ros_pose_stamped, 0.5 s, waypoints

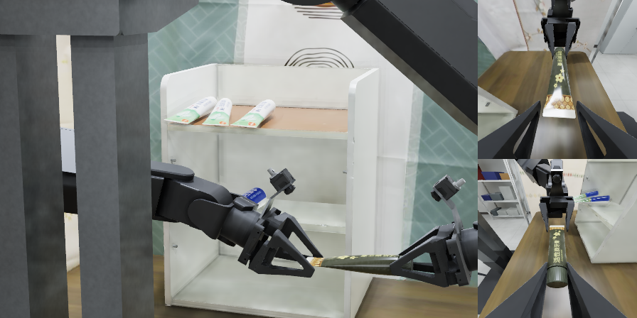R 338 -256 163, 1 95 -32, 100 -1 0, 28. L 340 -127 151, 1 -91 -42, -100 -1 0, 56. Camera -768 -379 532, 93 30 -20, 31 -95 0
right_pose: {position: {x: 0.3382, y: -0.2558, z: 0.1628}, orientation: {x: -0.577, y: -0.570, z: -0.416, w: 0.411}}
right_gripper: {position: 0.0284}
left_pose: {position: {x: 0.3395, y: -0.1266, z: 0.1506}, orientation: {x: 0.600, y: -0.593, z: 0.381, w: 0.379}}
left_gripper: {position: 0.0557}

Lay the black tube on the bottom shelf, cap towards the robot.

right_pose: {position: {x: 0.3383, y: -0.2562, z: 0.1626}, orientation: {x: -0.578, y: -0.569, z: -0.419, w: 0.409}}
right_gripper: {position: 0.0000}
left_pose: {position: {x: 0.3390, y: -0.1219, z: 0.1513}, orientation: {x: 0.600, y: -0.592, z: 0.381, w: 0.380}}
left_gripper: {position: 0.0607}
